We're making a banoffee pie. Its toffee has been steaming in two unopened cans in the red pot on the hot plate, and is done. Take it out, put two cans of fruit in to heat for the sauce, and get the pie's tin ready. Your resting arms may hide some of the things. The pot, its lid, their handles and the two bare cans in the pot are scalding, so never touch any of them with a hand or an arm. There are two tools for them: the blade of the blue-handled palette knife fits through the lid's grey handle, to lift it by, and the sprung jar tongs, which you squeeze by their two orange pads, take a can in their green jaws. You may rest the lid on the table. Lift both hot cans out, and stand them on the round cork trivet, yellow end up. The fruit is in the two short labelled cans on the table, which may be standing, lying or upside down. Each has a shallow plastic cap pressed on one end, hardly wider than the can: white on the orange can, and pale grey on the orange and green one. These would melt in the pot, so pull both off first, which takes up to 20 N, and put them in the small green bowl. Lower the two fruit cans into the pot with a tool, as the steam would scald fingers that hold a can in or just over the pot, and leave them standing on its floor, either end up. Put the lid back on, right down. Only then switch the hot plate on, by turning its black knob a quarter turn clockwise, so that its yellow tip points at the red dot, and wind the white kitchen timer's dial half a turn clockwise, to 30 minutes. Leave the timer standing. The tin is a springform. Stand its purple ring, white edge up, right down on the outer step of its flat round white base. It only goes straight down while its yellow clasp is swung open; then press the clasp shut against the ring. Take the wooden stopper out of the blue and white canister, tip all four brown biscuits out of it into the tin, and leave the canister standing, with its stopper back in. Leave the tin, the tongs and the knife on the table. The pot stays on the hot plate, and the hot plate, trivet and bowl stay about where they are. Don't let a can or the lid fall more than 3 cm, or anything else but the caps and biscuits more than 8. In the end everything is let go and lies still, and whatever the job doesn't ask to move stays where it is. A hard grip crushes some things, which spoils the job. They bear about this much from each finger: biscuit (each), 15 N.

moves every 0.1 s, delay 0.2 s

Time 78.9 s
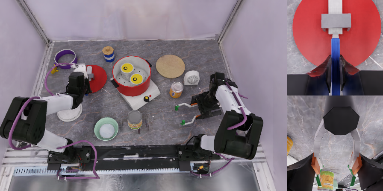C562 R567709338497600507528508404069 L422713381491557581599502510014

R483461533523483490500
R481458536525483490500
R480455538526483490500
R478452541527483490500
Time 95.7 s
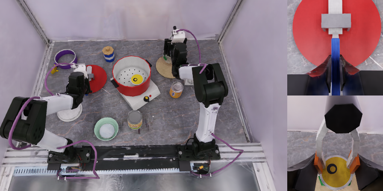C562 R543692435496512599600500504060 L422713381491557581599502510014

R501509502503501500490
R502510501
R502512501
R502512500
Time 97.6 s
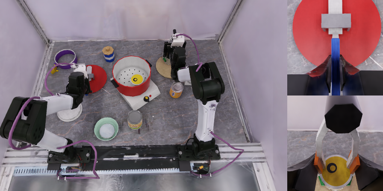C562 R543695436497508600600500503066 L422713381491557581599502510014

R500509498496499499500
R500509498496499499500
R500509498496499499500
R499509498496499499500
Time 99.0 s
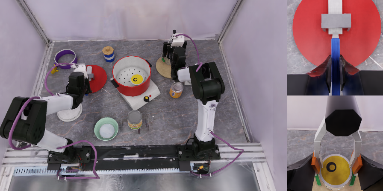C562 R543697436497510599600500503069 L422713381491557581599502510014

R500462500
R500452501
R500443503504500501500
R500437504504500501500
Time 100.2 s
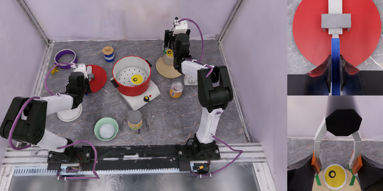C562 R543677436497512599600499503069 L422713381491557581599502510014

R500480501504500501500
R500481501504500501500
R500484500503500501500
R500491500
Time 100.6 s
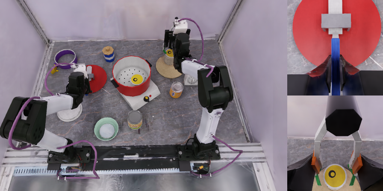C562 R543676436497512599600499503069 L422713381491557581599502510014

hold
R500505500
R500507500
R500506500
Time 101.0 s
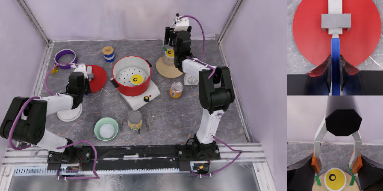C562 R543671436497508600600500503069 L422713381491557581599502510014

R500506500
R500506500
R500506500
R500506500
R500506500
R500505500
R490502492499497500500
R479498484499494500500
R465492470498489500500
R453484457499485500500
R445473449500482500500
R444468447502480501500
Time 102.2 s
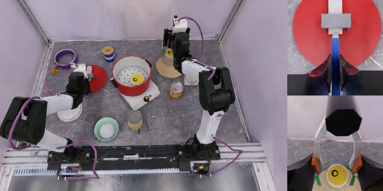C562 R539673432493511599600499507069 L422713381491557581599502510014

R448473447501480501500
R450482446499480500500
R451491445497480499500
R450495443497479499500
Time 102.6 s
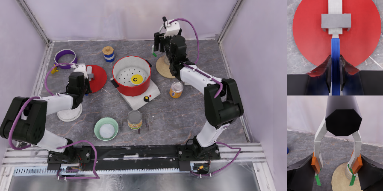C562 R523661417475507596597500525069 L422713381491557581599502510014

R452499441498479499500
R453502440498479499500
R455508440499479499500
R456512440499479499500
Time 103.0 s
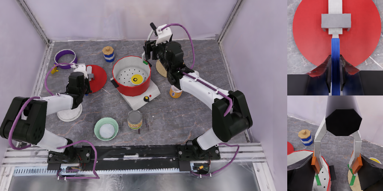C562 R509656400456508589590500544069 L422713381491557581599502510014

R464517447498482499500
R470518455499485499500
R482512472500491500500
R491507485500495500500
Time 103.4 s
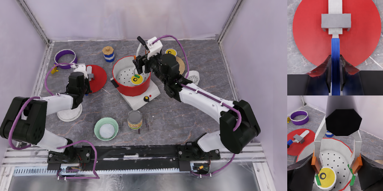C562 R497659383439509579579500561069 L422713381491557581599502510014

R497501494
R499498497
R499498497
R499498497
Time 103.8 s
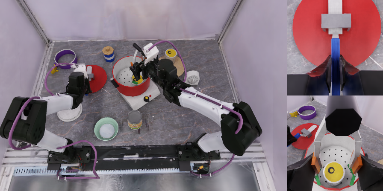C562 R494662378436511576576500565069 L422713381491557581599502510014

R499498497
R499499497
R499499498
hold
hold
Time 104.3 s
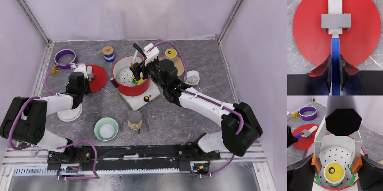C562 R494661378435510575576500565069 L422713381491557581599502510014

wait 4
R497504503501500500500
R493508506502499501500
R490516510
R488525513
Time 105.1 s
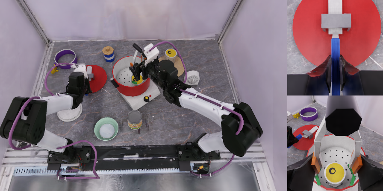C562 R493661377434509575575500566069 L422713381491557581599502510014

R490532511
R493531507
R496526504
R498522504
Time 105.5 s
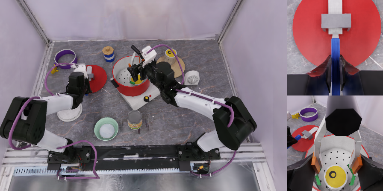C562 R491667380434508575575501566069 L422713381491557581599502510014

R498525504
R498528504
R498522504
R498520504
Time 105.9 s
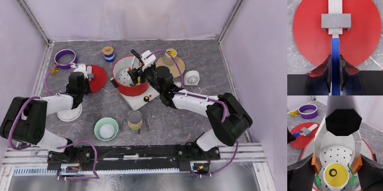C562 R491673380434507574575501566069 L422713381491557581599502510014

R498516503
R498517503
R499519503
R499519503
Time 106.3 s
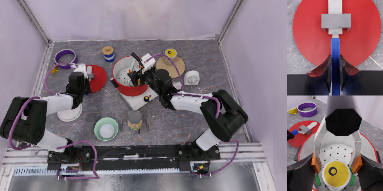C562 R490677380434506575575501566069 L422713381491557581599502510014

R499517502
R499517502499500498500
R500518502498500498500
R499517502498500497500
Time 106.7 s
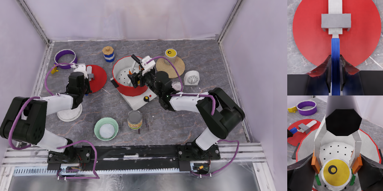C562 R490680380434506575575501566069 L422713381491557581599502510014

R499515502498500497500
R499513502498500498500
R500512502
R500512502
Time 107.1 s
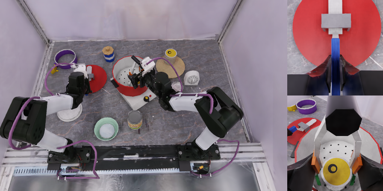C562 R490682380434507574575501566069 L422713381491557581599502510014

R500512502498500498500
R500512501498500498500
R500507501
R501503501
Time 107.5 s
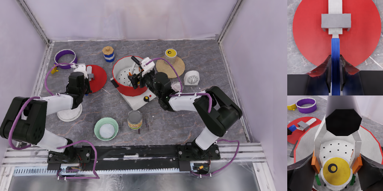C562 R490684380434508574575501567069 L422713381491557581599502510014

hold
hold
hold
R500500500500500499460
R500499500500500499460
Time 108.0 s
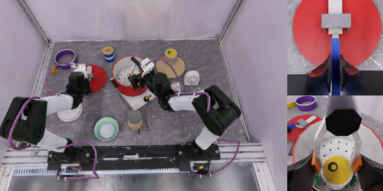C562 R490685380433509574574501567069 L422713381491557581599502510014

R500499500500500500460
R500499501500500500460
R500499500500500500460
hold
